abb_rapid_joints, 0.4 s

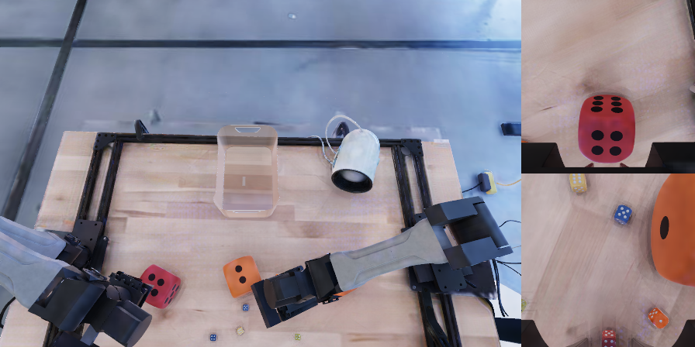R joints 6 116 70 -26 -3 -8, -90 -95 15, -11 28 -95, 93 36 0, 45. L joints -24 79 59 -69 0 84, -77 254 134, 0 -1 -100, 43 90 -1, 28. Camera -144 5 884, 40 -2 -91, -2 -100 1
T_ROB_R: MoveAbsJ [6.0,115.9,69.7,-26.3,-2.6,-7.6], vmax, fine, tool0;
T_ROB_R: g_MoveTo 45.2;
T_ROB_L: MoveAbsJ [-23.9,79.4,59.3,-69.3,0.0,84.4], vmax, fine, tool0;
T_ROB_L: g_MoveTo 27.7;

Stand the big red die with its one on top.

T_ROB_R: MoveAbsJ [6.1,115.8,70.2,-26.6,-2.7,-7.5], vmax, fine, tool0;
T_ROB_L: g_MoveTo 27.8;
